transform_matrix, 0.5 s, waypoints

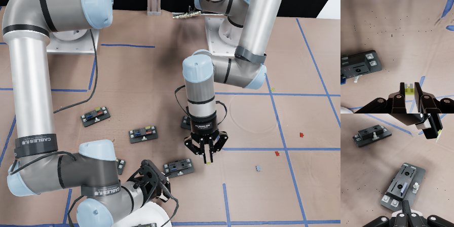R 654 53 20, -48 56 -68, 76 65 0, 0. L 612 179 70, 50 21 -84, -9 98 19, 16. Camera 871 14 798, -50 6 -86, 2 100 6
right matrix: -0.442 0.759 -0.477 0.654 0.516 0.651 0.557 0.053 0.733 0.000 -0.680 0.020; gripper: 0.000
left matrix: -0.863 -0.090 0.498 0.612 0.018 0.978 0.208 0.179 -0.506 0.189 -0.842 0.070; gripper: 0.016

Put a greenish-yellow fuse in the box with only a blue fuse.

right matrix: -0.442 0.759 -0.478 0.654 0.516 0.651 0.557 0.053 0.734 0.000 -0.679 0.020
left matrix: -0.842 -0.247 0.480 0.595 -0.211 0.969 0.127 0.104 -0.496 0.006 -0.868 0.060; gripper: 0.000
